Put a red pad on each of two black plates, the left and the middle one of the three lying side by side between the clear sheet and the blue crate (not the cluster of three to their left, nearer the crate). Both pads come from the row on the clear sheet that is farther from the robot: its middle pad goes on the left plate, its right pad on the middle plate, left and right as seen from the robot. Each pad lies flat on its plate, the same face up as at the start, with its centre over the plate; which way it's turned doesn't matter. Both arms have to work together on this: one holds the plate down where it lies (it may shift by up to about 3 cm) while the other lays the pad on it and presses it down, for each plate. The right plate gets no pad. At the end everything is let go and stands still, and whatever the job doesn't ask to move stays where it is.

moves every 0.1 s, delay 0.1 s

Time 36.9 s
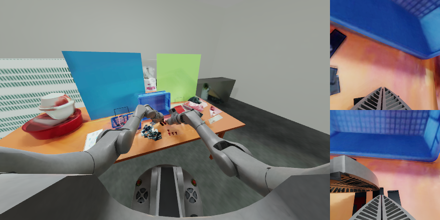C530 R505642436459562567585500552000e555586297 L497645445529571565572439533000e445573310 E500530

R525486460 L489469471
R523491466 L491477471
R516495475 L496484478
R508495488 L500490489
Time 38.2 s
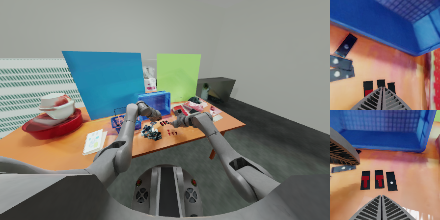C530 R514636421459562567585500552000e564595285 L492634434530570565572439533000e446584300 E500530

hold
hold
R500500500501500500530 L500500500500501500530
R500500500500500500530 L500500500500501500530
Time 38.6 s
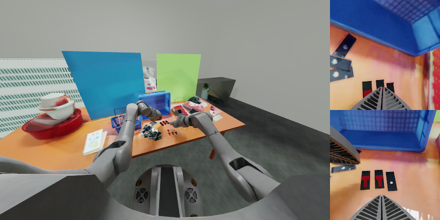C530 R514636421459562567585500552005e564595285 L492633434531570565572438533005e446584300 E500530

R500501500500500500521 L499502500500500500520
L499502499
L499502499
hold
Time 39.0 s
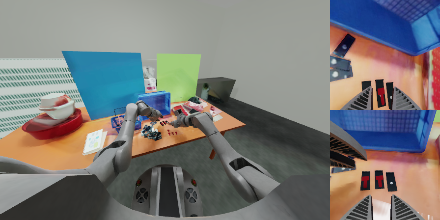C530 R514636421459561567585500552028e564595285 L492633434531570565572438532029e445584300 E500530

hold
hold
hold
hold
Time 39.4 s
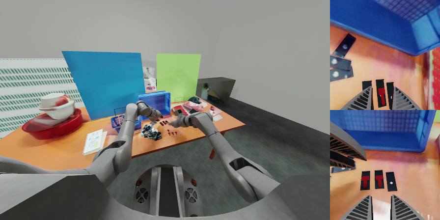C530 R514636421459561567585500552029e564595285 L492633434531570565572438532029e445584300 E500530

hold
hold
hold
hold
